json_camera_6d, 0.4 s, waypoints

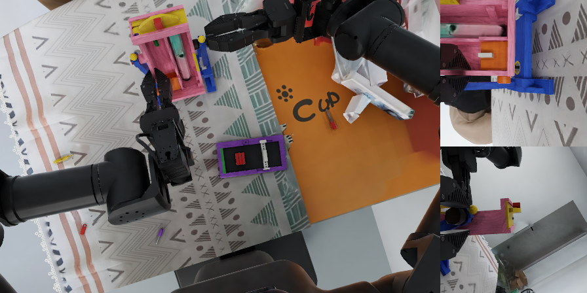R -17 -235 619, -97 25 2, -20 -83 52, 33. L -150 -162 666, -23 -84 49, -97 26 -1, 7. Camera 808, 1 1 -100
{"right": {"position": [-0.017, -0.235, 0.619], "rotation": [-0.148, -0.496, -0.856, -0.205, -0.831, 0.517], "gripper": 0.033}, "left": {"position": [-0.150, -0.162, 0.666], "rotation": [0.118, 0.471, 0.874, -0.966, 0.257, -0.009], "gripper": 0.007}}

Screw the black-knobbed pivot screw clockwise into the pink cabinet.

{"right": {"position": [-0.016, -0.232, 0.620], "rotation": [0.056, 0.284, -0.957, -0.237, -0.928, -0.289], "gripper": 0.034}, "left": {"position": [-0.150, -0.162, 0.666], "rotation": [0.117, 0.471, 0.874, -0.967, 0.256, -0.008], "gripper": 0.000}}
